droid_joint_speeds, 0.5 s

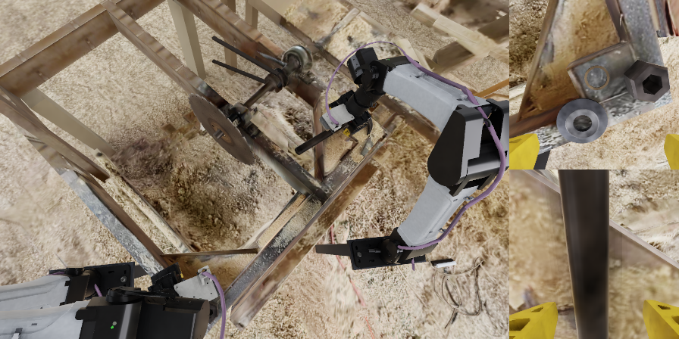R joints 8 120 90 -59 -5 -109, 391 -331 34, 0 9 -100, 89 45 4, 58. L joints -99 79 57 -57 1 -30, -45 140 101, -5 -18 -98, -93 -35 11, 84. Camera 55 6 722, 29 -8 -96, -10 -99 5

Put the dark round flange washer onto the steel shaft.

[0.00, -0.07, 0.34, -0.40, 0.00, 0.00, 0.38, -0.05, 0.00, 0.03, 0.07, 0.01, 0.00, 0.10]
